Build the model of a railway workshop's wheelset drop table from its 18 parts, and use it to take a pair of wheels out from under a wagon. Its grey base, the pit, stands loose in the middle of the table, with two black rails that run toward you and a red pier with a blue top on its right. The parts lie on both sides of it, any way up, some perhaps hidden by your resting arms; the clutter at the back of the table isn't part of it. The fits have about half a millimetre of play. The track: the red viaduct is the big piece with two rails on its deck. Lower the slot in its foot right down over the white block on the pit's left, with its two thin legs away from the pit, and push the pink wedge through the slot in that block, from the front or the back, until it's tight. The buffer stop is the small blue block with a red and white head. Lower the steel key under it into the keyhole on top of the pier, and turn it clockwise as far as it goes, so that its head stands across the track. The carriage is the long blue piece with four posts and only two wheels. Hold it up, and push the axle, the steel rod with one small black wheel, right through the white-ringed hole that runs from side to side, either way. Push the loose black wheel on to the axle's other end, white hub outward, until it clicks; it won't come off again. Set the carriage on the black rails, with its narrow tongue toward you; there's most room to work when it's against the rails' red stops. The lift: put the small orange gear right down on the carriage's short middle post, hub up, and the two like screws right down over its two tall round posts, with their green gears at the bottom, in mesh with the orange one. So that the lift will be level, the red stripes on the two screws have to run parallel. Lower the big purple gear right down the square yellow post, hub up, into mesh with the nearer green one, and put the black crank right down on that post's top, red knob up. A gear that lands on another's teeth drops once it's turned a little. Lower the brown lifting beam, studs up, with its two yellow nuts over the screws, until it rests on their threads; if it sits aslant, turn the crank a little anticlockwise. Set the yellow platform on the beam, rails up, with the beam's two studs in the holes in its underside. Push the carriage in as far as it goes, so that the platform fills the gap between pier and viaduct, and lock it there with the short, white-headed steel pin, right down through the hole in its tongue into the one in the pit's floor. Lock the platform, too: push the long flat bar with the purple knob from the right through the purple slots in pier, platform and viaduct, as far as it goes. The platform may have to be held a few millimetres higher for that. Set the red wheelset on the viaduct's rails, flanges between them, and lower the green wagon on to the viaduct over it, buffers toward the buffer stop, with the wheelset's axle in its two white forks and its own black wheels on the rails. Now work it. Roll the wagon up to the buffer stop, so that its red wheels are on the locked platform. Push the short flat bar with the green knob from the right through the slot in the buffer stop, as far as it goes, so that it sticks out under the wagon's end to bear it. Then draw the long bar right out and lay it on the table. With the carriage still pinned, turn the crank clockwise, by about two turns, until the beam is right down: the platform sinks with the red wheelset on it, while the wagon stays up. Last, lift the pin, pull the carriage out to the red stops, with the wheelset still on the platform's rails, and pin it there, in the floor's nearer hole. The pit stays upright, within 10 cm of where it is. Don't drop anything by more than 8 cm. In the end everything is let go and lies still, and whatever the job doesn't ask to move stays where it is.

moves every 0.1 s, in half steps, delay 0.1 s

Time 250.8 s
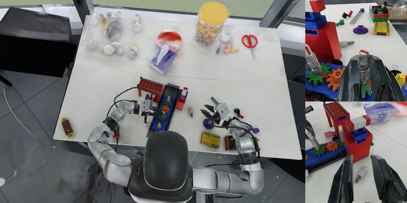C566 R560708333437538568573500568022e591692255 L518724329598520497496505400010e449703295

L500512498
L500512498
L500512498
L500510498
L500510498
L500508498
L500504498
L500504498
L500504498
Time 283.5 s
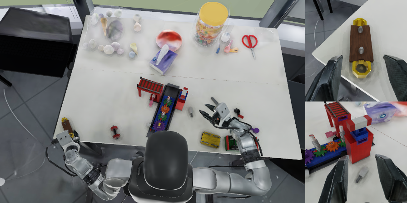C566 R560709333436538567573500569034e593683255 L407739313456549575587501550050e459721249

L492508517
L493506513
L495502509
L497498506
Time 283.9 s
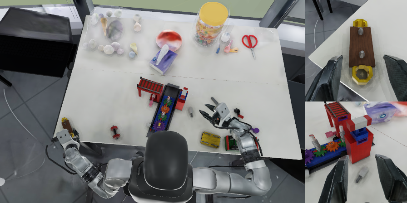C566 R560709333436538567573500569034e593683255 L406741315456549575587501550050e458721250

L498498504
L498496504
L498496504
L500498504
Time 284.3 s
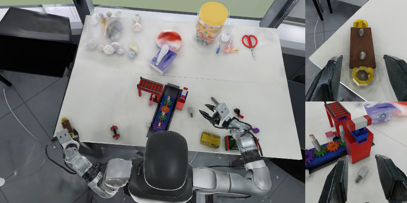C566 R560709333436538567573500569034e593683255 L406740315456549575587502550050e458721251

hold
hold
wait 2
L493506511
L488512519
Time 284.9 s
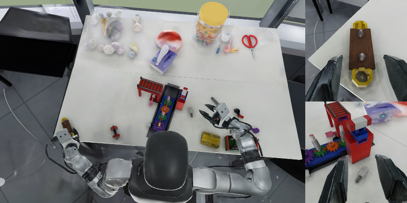C566 R560709333436538567573500569034e593683255 L406740316456548576587501550050e457721251

L487512515
L491512511
L491510513
L491510515
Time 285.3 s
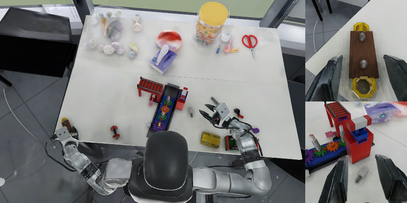C566 R560709333436538567573500569034e593683255 L404742319456549576587501550050e456721254

L493510513
L495508509
L495506511
L493506513
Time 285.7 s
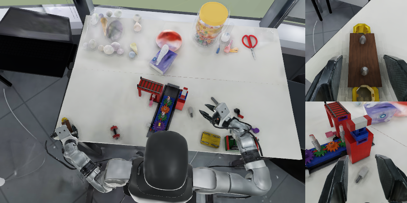C566 R560709333436538567573500569034e593683255 L403744321456549575587501550050e455721256

L495504511
L496504504
hold
hold
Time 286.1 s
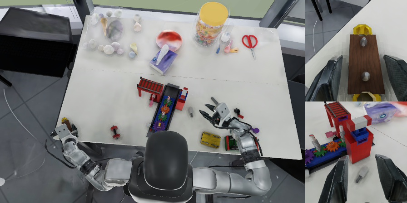C566 R560709333436538567573500569034e593683255 L402745322456549575587501550050e455721257

hold
hold
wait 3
L500498500500500498470
L500498500500500498470
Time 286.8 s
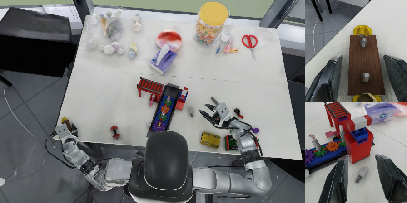C566 R560709333436538567573500569034e593683255 L402745322456549575587502550044e454721257

L502500500500500498482
L502500500500500498487
L502484500500500500487
L502468500500500500487
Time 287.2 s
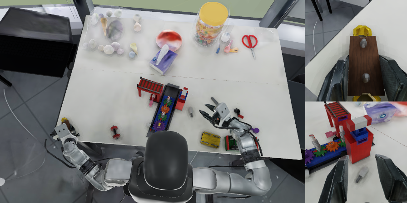C566 R560709333436538567573500569034e593683255 L402744322456549575587502550034e454720257

L500448500
L498438500
L500460498
L500482496
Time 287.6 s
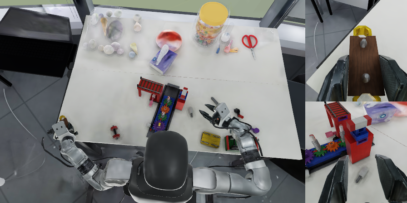C566 R560709333436538567573500569034e593683255 L402737322456549575587502550034e452719257

L500496496
L498496498
L498496498
L498496498
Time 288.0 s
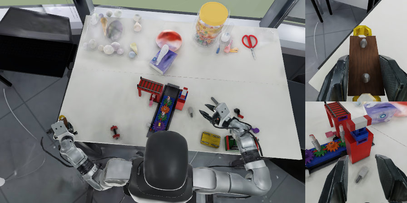C566 R560709333436538567573500569034e593683255 L402736322456549575587502550034e452719257

L498496498
hold
hold
hold
